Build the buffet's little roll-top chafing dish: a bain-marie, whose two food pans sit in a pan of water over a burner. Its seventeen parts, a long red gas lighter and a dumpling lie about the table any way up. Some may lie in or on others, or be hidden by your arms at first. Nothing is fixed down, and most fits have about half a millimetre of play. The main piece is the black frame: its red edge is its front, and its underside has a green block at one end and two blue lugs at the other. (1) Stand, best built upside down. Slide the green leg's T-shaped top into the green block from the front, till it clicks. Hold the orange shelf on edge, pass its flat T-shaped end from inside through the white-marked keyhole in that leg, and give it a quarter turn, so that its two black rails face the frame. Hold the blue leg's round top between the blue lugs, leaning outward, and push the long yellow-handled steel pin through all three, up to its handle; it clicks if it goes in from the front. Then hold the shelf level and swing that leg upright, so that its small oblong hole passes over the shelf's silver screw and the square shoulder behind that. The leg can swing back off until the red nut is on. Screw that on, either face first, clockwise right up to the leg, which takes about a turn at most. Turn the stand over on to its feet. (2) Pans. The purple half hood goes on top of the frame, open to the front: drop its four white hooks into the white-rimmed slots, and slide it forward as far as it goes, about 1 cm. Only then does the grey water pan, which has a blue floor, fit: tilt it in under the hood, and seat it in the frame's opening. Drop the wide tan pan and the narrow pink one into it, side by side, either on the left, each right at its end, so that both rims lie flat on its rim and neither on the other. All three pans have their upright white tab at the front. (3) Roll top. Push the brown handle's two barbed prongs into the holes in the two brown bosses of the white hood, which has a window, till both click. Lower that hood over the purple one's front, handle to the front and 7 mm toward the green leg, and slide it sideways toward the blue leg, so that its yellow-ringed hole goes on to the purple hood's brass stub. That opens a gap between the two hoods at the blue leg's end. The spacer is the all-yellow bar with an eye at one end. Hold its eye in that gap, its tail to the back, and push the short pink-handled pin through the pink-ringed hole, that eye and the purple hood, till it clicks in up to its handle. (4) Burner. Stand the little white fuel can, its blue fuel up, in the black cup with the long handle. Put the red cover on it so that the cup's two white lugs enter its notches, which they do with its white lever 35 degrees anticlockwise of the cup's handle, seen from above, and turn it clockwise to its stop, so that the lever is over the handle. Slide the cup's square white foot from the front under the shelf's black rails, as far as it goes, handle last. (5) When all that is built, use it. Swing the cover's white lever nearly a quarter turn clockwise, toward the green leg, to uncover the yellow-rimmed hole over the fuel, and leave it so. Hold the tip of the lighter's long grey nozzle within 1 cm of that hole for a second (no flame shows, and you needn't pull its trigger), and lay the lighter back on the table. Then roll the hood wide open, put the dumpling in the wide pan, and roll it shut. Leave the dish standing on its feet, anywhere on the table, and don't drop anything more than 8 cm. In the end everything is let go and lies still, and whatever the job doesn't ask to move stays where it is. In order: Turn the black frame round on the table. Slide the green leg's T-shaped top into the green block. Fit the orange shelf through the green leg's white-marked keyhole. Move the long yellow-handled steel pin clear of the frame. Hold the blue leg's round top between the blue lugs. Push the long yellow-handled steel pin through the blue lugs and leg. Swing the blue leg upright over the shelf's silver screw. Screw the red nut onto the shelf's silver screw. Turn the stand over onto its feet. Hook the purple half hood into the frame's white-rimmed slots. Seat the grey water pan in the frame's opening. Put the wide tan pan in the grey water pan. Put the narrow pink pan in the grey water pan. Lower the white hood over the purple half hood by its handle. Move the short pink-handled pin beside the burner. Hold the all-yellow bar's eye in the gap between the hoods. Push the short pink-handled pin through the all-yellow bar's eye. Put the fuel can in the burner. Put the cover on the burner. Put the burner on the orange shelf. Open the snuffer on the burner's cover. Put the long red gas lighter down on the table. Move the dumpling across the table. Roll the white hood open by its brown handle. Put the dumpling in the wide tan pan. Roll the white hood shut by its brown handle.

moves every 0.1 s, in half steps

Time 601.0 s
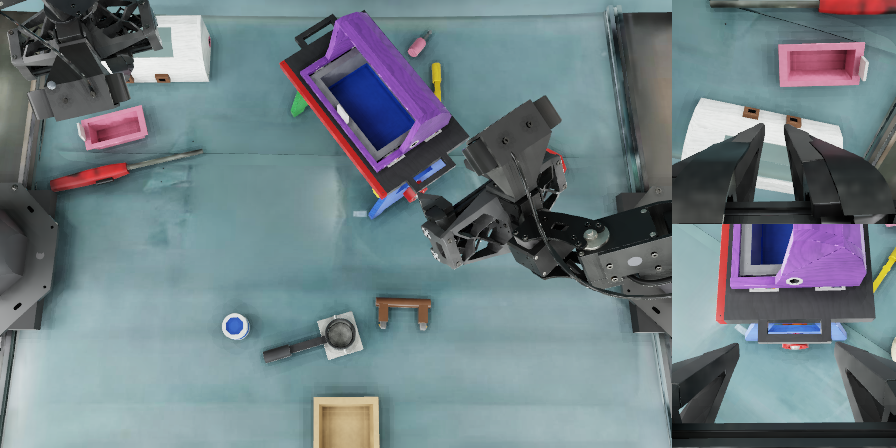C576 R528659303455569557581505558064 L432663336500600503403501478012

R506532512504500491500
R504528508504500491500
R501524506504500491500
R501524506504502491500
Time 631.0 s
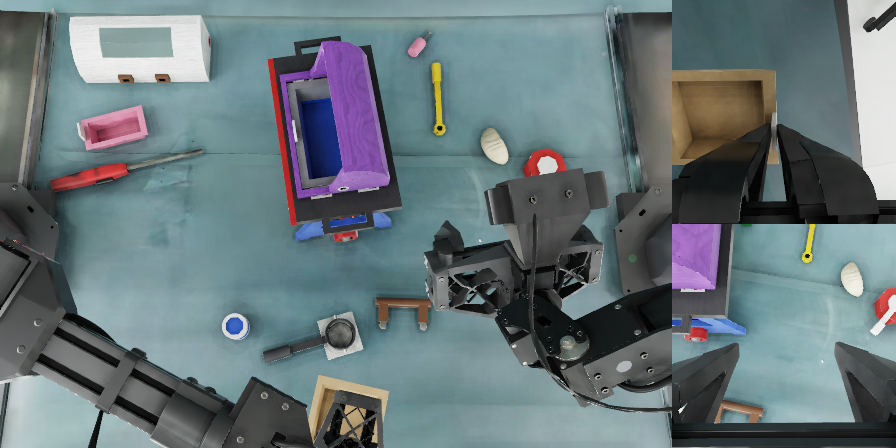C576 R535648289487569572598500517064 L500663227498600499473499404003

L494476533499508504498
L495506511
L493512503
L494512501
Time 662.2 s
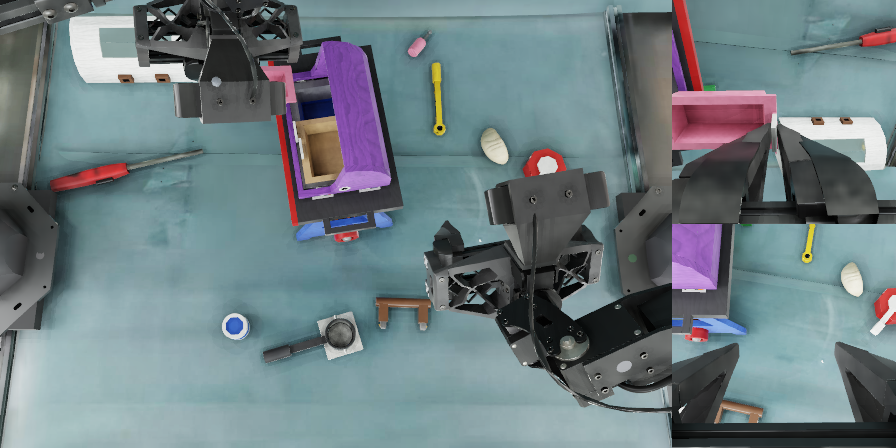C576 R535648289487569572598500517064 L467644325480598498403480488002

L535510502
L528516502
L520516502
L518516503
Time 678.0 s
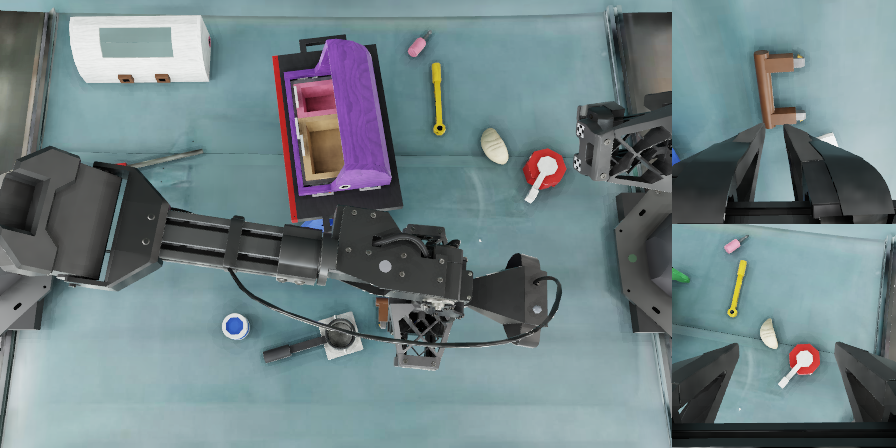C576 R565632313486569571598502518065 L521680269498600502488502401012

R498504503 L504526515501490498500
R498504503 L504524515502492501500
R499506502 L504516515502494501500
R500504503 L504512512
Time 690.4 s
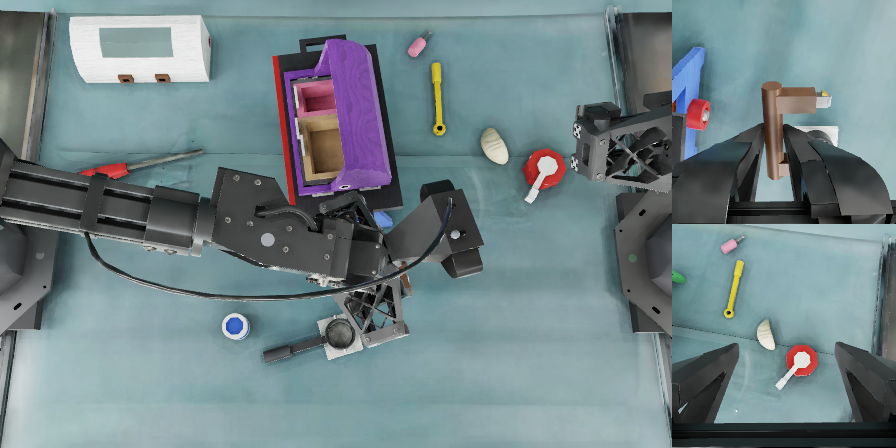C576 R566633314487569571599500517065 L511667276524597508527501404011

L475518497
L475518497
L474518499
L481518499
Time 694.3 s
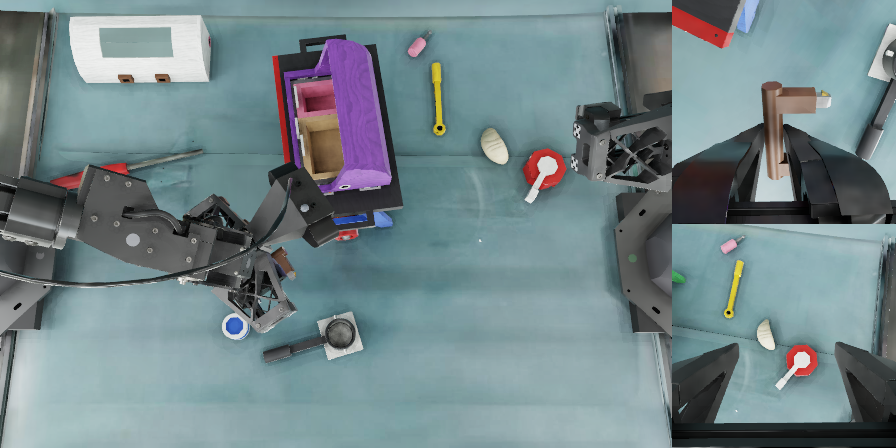C576 R566633314487569571599500517065 L476677281513598512556503417011

L452524534495456514490
L453522533497456515490
L454520534498454513490
L455518532498454513490
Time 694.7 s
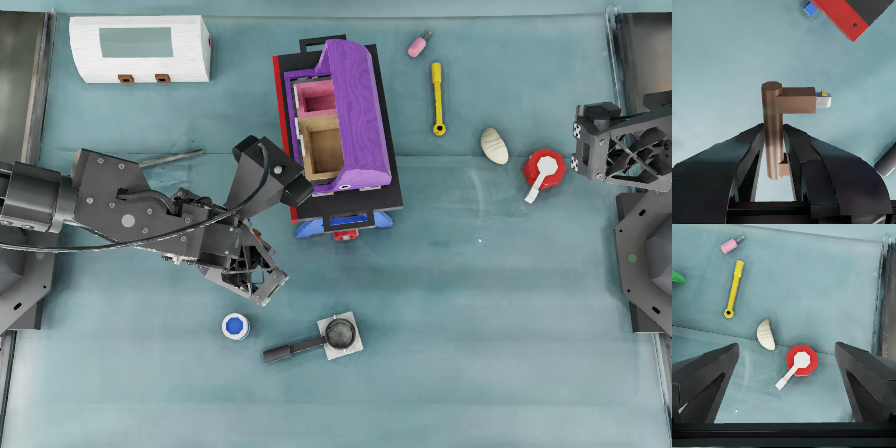C576 R566633314487569571599500517065 L468679286504599512576505435011

L455520530496456512490
L455518530498456513490
L456518528498454513490
L461516531498454513490
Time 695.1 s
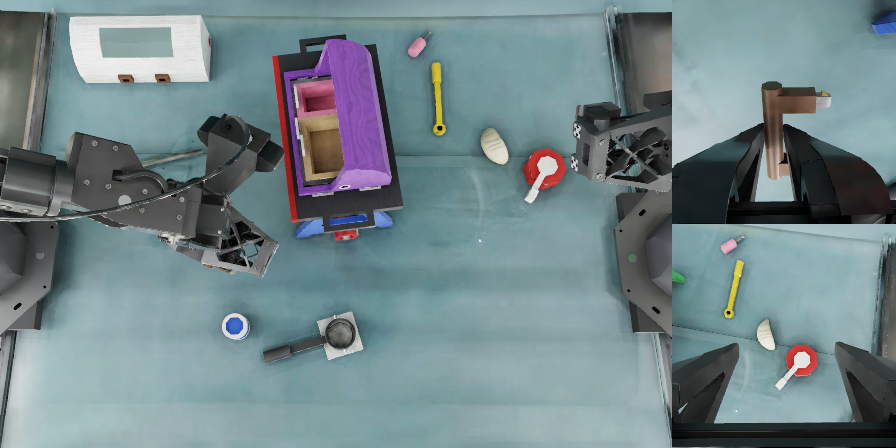C576 R566633314487569571599500517065 L462681291496599511591508458011

L463514535498454510490
L465512539499454509490
L467510540499454509490
L470510540497454508490
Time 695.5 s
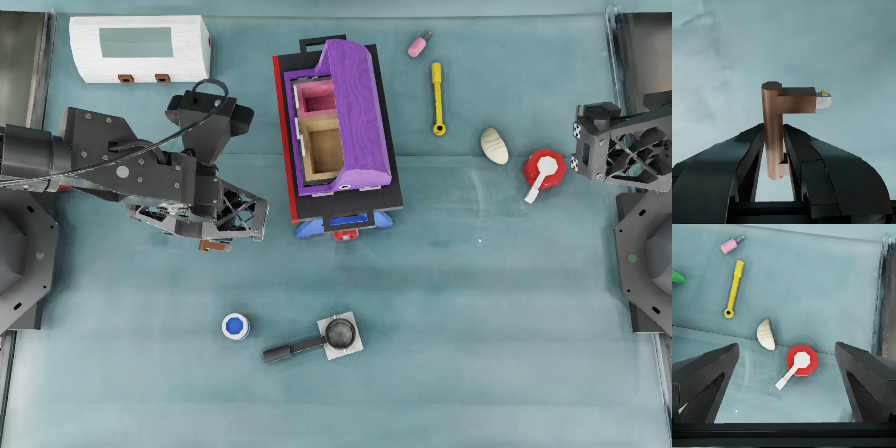C576 R566633314487569571599500517065 L458681297491599508598510485011

L470510540497454508490
L470510543498454506490
L469510541498454506490
L469510541498454503490
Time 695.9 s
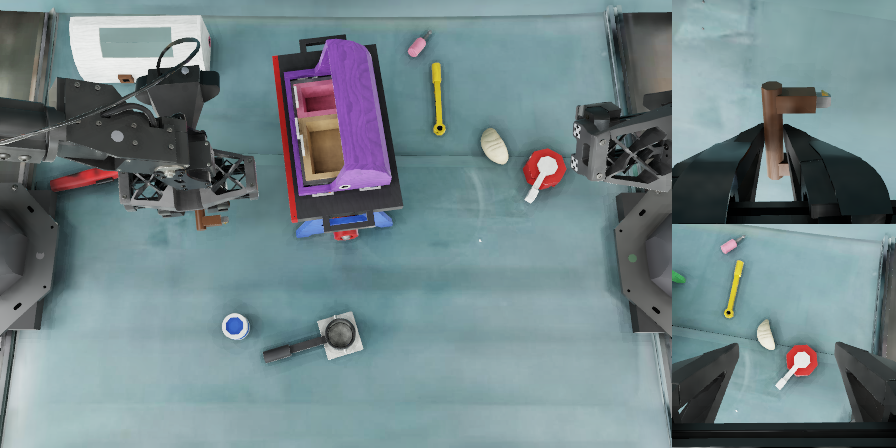C576 R566633314487569571599500517065 L455681303489599505599510509011

L470510543498454503490
L469510544498454503490
L471508545499452502490
L471508545499454502490
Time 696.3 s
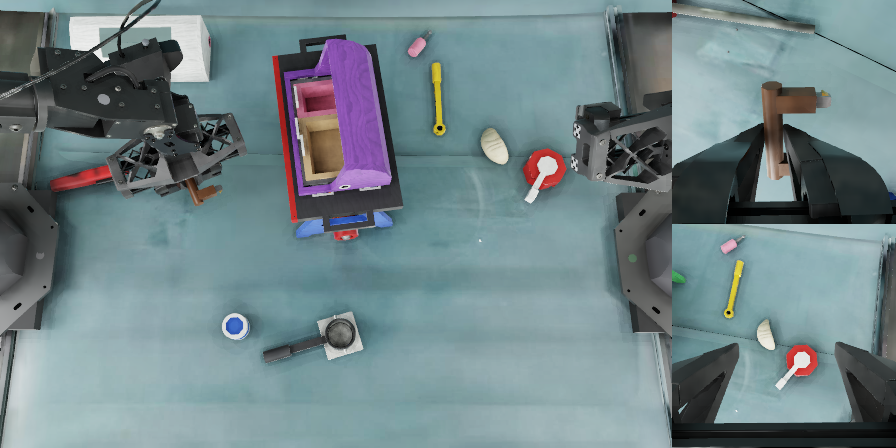C576 R566633314487569571599500517065 L451681312491600501591508540011

L469510544497454500490
L469510544497454500490
L468510546497454500490
L465510544497454500490
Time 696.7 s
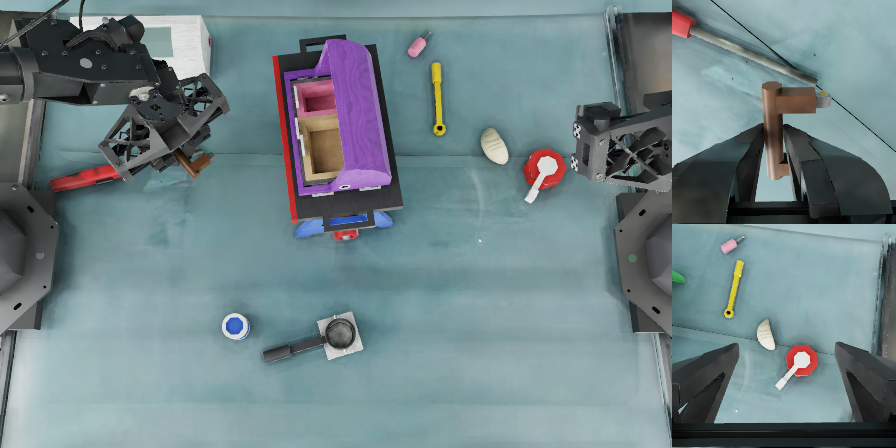C576 R566633314487569571599500517065 L447681320494600499577506564011

L466510542497454500490
L465510539497454500490
L464512538497454500490
L462512537497454500490
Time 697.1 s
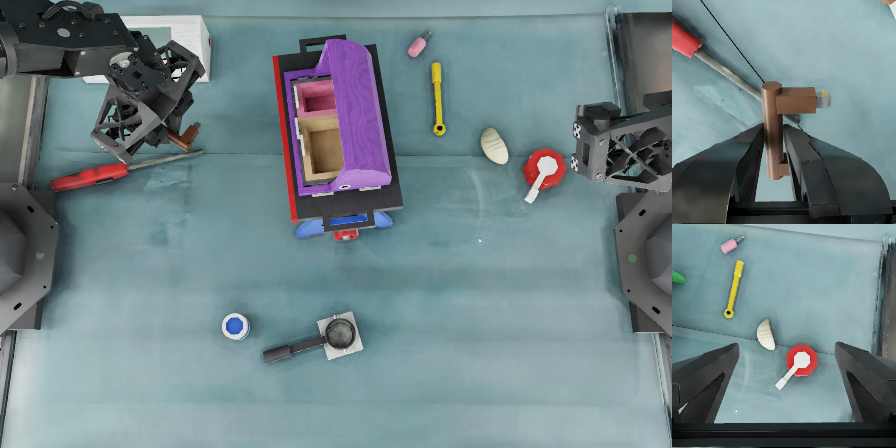C576 R566633314487569571599500517065 L442681327497600498556503583011

L460512536497452500490
L459514535494452501490
L458514532494454501490
L457514531494454501490
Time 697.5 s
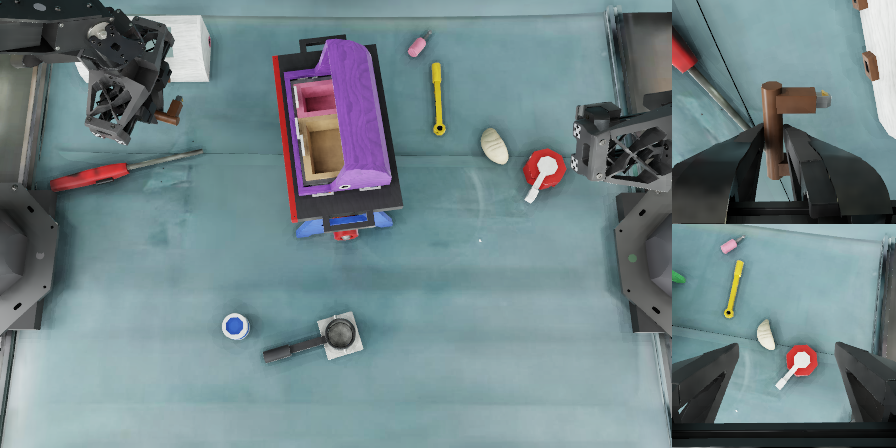C576 R566633314487569571599500517065 L436681334500600498531502595011

L456514528496454499490
L458520525496456499490
L462526520496462502490
L473524510495474504490
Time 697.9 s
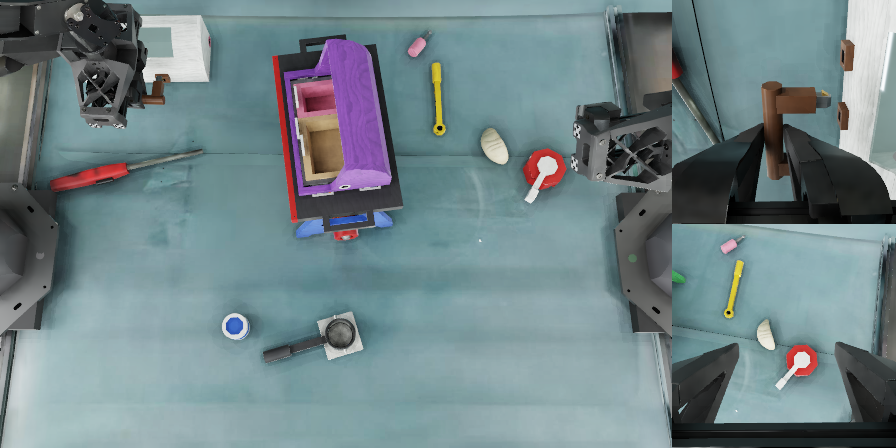C576 R566633314487569571599500517065 L431682339503600499509501600011

L483530500493486503490
L486536495492494504490
L487538494492496504490
L489538492494498505490
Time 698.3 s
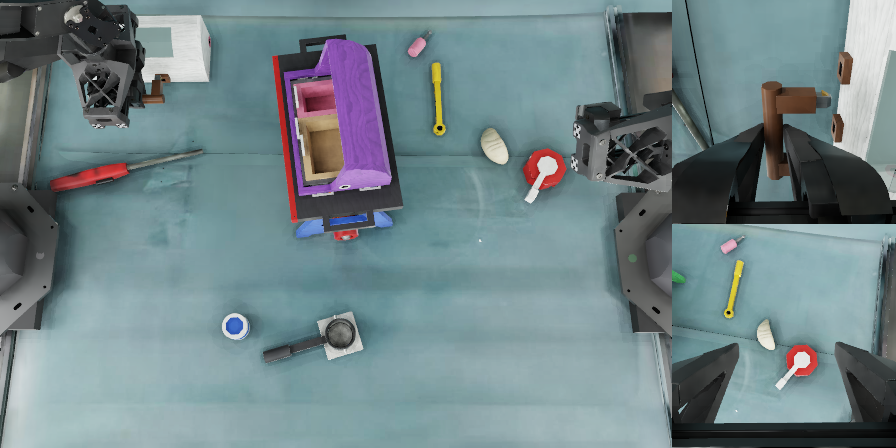C576 R566633314487569571599500517065 L431685340504600499503500600011

L489536492493498507490
L489536492493498507490
L488536489491498506490
L488530489492498504490
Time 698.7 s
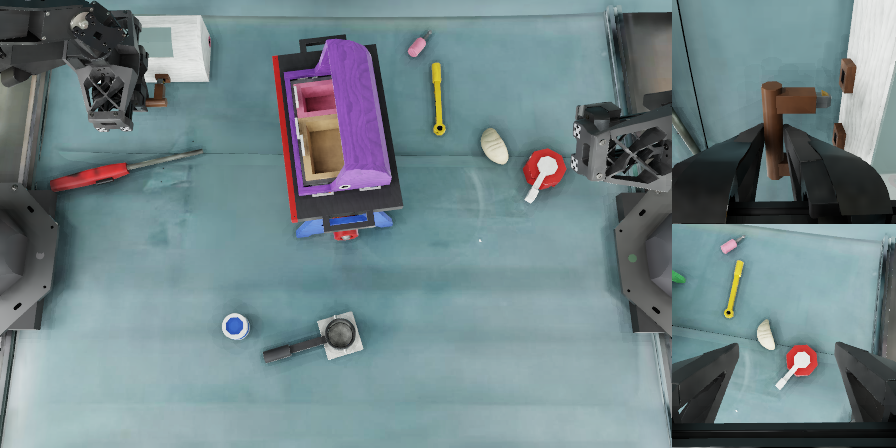C576 R566633314487569571599500517065 L431688341504600499503501600011

L490522490492498504490
L489520492494500505490
L487520491494500505490
L487520491493500507490
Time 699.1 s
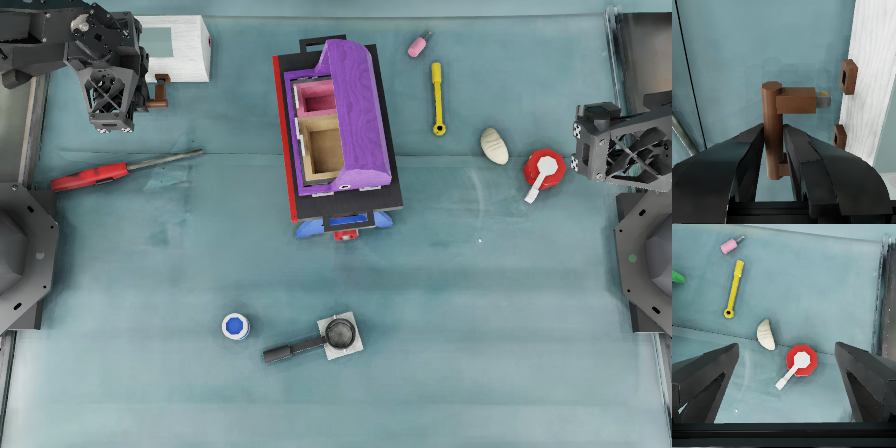C576 R566633314487569571599500517065 L431688341504600500503500600011

L488518489491500506490
L490518490491498506490
L489516492494498505490
L489516492494498505490
L490516493494500505490
L489516492494500505490
L490516493494498505490
L490516490492498504490
L490516490492498504490
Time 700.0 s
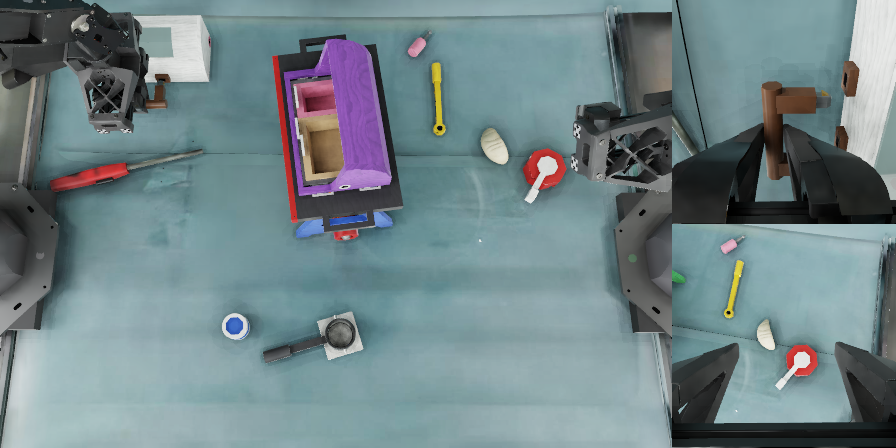C576 R566633314487569571599500517065 L430688340504600499503501600011

L490516493494498505490
L489516492494498505490
L490516493494500505490
L490516493494500505490
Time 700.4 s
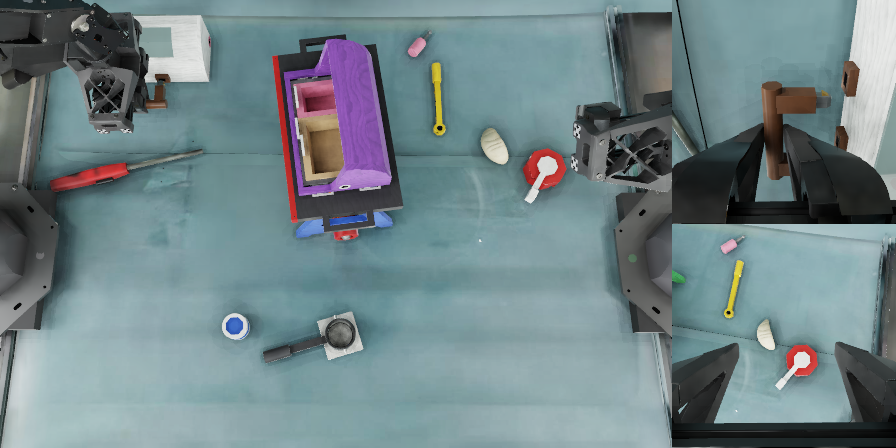C576 R566633314487569571599500517065 L430688340504600499503501600011

L490516493494500505490
L491516491492498504490
L491516491494498505490
L490516493494498505490
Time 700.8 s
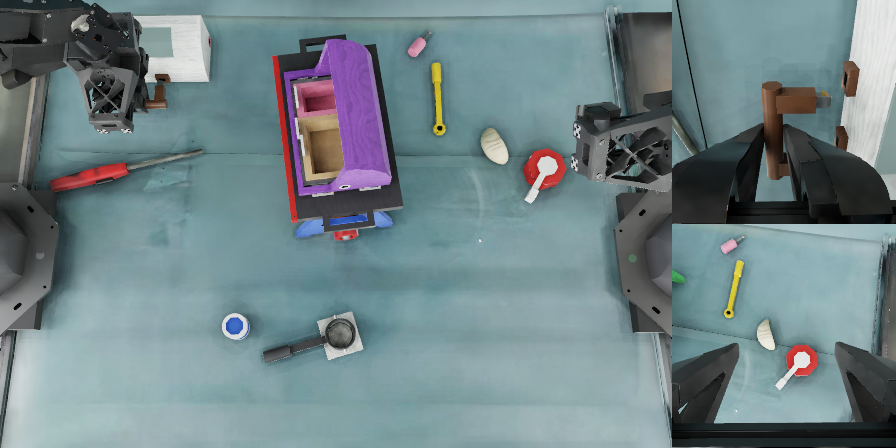C576 R566633314487569571599500517065 L430688340504600499503501600011

L490516493494500505490
L491516491494500505490
L491516491494500505490
L491516491492500504490
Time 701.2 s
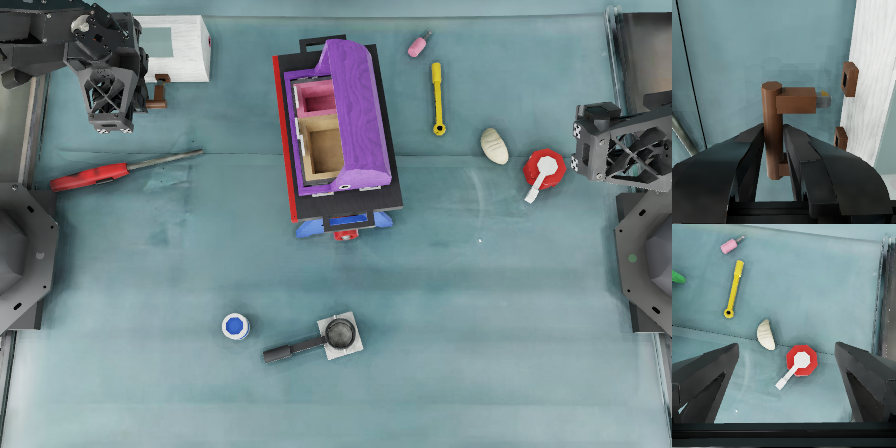C576 R566633314487569571599500517065 L430688340504600499503501600011

L491516491492500504490
L491516491492498504490
L490516493494498505490
L490516493494498505490
L490514493495500504490
L492510494
L492510494495500504490
L492510494495498504490
L492510494495498504490
L492510494495500504490
L492510494
L492510494495498504490
L492510494495498504490
L492510494495500504490
L492510494
L492510494495500504490
L492510494495498504490
L492510494495498504490
L493510495
L493510495
L493510495
L493510495
L493510495
